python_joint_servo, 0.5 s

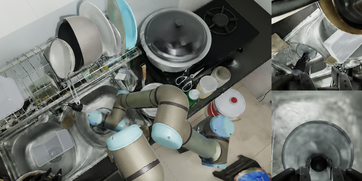R joints 129 -48 99 -147 -99 39, 452 236 -75, 17 -5 -98, 0 100 -5, 35. L joints -5 -86 -111 -104 62 134, 286 538 230, 44 -47 -76, 67 74 -8, 45. Camera 75 230 1264, 29 -20 -93, -57 -82 0
right.servo_j([2.251, -0.835, 1.721, -2.566, -1.729, 0.679])
right.gripper.move(0.035)
left.servo_j([-0.081, -1.498, -1.934, -1.812, 1.074, 2.342])
left.gripper.move(0.045)

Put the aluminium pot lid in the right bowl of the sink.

right.servo_j([2.256, -0.764, 1.705, -2.623, -1.741, 0.686])
right.gripper.move(0.000)
